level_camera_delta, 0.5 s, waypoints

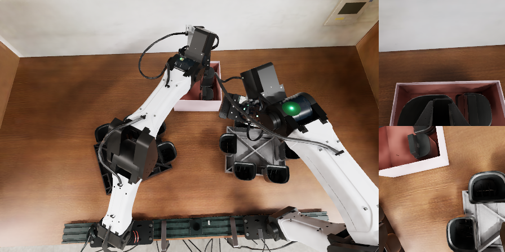R 140 553 272, -14 89 44, 96 23 -16, 95. L 12 590 511, 0 62 78, 100 1 -1, 11. Camera 794, -1 93 37, 100 1 0

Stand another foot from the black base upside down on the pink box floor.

R500500500500499501501 L486533516500499499489
